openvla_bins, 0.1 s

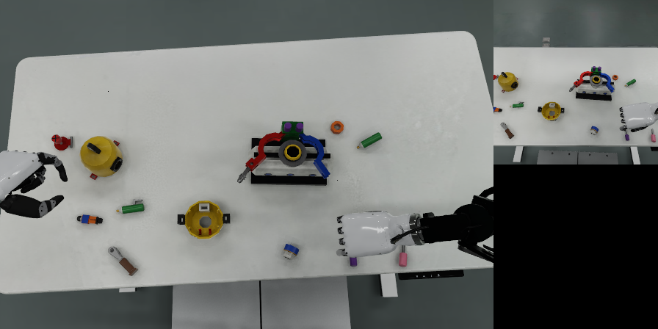R 219 178 894, -2 62 78, -100 -4 1, 19, tips -41 129 186, -45 169 205, -49 122 151, -69 128 142, -89 134 133. L -320 41 762, 65 23 72, 11 -97 21, 24, tips 37 98 198, 41 158 210, 44 111 155, 65 115 148, 87 119 142. Camera 959, 0 -30 -95

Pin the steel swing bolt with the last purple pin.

128 129 129 129 128 126 66 128 128 128 128 128 128 128 128 128 128 128 128 128 128 128 128 128 128 128 128 128 62 128 128 128 128 128 128 128 128 128 128 128 128 128 128 128
